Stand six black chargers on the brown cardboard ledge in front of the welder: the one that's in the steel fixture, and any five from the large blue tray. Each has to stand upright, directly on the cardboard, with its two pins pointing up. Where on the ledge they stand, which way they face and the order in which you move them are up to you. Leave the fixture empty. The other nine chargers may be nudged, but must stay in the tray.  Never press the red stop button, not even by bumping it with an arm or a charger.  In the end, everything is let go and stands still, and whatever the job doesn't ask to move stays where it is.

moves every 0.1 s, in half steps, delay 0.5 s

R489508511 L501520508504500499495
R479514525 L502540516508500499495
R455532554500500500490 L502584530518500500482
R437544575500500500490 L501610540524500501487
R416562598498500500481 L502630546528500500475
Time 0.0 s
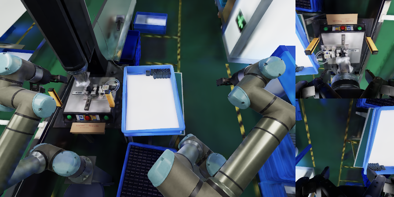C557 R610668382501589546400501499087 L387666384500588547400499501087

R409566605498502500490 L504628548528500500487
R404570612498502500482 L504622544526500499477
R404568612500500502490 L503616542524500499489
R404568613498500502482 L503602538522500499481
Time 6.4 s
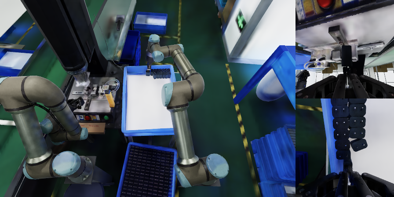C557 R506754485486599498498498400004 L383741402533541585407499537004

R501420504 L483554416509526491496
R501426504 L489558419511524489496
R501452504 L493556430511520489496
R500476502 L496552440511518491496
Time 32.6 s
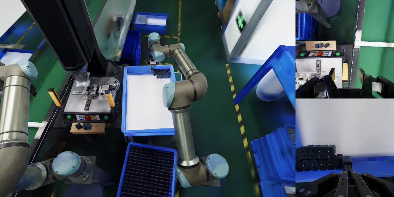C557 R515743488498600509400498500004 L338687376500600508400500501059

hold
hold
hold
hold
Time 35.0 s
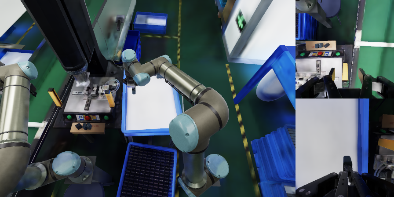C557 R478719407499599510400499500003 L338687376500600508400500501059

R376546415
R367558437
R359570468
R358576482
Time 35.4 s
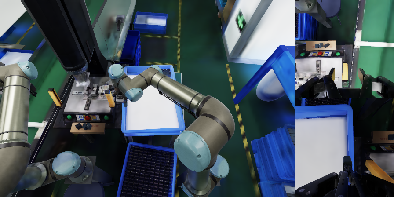C557 R465719382500599511400500500003 L338687376500600508400500501059

R358578496
R360580496
R370592497
R382602495
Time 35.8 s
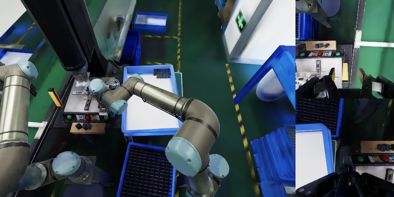C557 R441728369500599512400500501003 L338687376500600508400500501059

R413610497
R437612496
R467612496
R479606497
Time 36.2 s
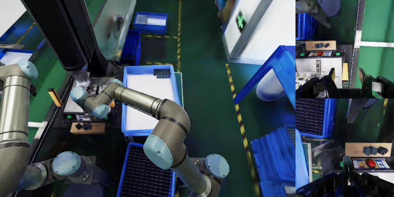C557 R416742369500599512400500501003 L338687376500600508400500501059

R494578499
R500556498
R501534496
R500532498
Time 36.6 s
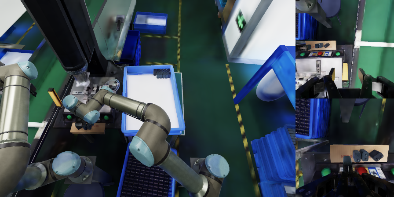C557 R403761369500599512400500501003 L338687376500600508400500501059

R500522498
R502514498
R500504498
R502504498
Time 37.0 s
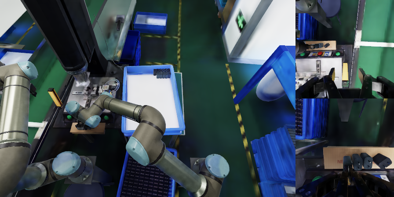C557 R402772369500599512400500501003 L338687376500600508400500501059

hold
R502504498
hold
hold
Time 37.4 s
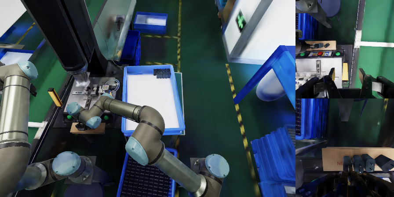C557 R402774369500599512400500501003 L338687376500600508400500501059

R500500498500500500514
R500500498500500500510
R500498500500500500510
R500496500
R500470500
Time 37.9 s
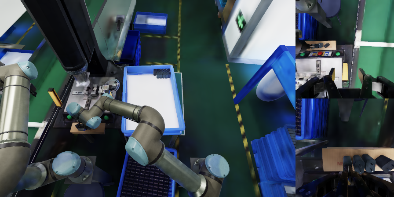C557 R402774369500599512400500501003 L338687376500600508400500501059

R500444500
R531408504
R563390506
R608390510
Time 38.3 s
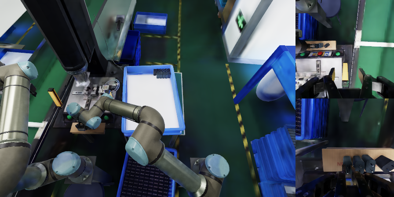C557 R402774369500599512400500501013 L338687376500600508400500501059

R627400512
R641410514
R641408514
R640414522
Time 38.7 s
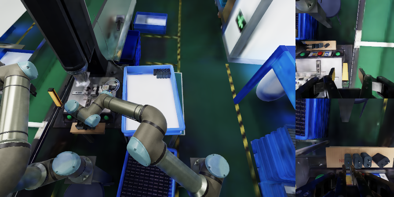C557 R407761369500599512400500501013 L338687376500600508400500501059

R641418530
R638430554
R638440571
R628460596
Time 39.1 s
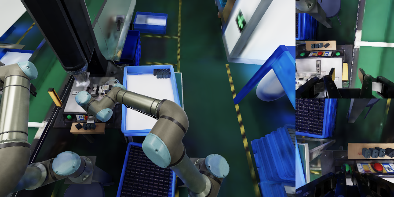C557 R431744371501599512400500501013 L338687376500600508400500501059

R621472609
R607490625498498502500
R600498632
R593506637
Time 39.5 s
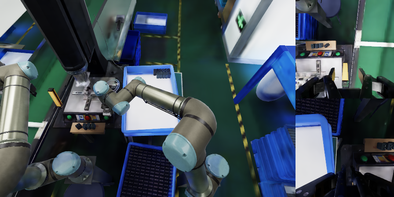C557 R456731379500599512400500501013 L338687376500600508400500501059

R591508639
R591510639498500500500
R591508641
R591510639
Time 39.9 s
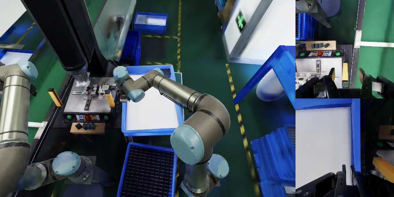C557 R477728400499599511400499500013 L338687376500600508400500501059

R591510639
R591512639
R591514639498500500500
R588526634
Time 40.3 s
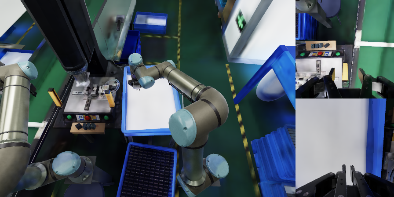C557 R493730426499599511400499500013 L338687376500600508400500501059

R586536630
R578548617
R571554608
R553552578
